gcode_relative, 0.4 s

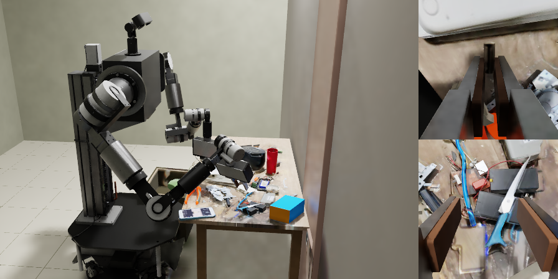R 493 -185 127, 27 46 -84, 87 -49 0, 39. L 317 76 67, 0 0 -100, 91 -42 0, 6. Camera 529 -1771 913, -10 93 -34, 99 11 0

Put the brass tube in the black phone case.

T1 G91 G1 X0.0 Y0.0 Z0.0 A0.0 B0.0 C0.0 S39.8
T2 G91 G1 X94.3 Y-12.3 Z42.1 A0.4 B0.0 C-0.7 S1.0
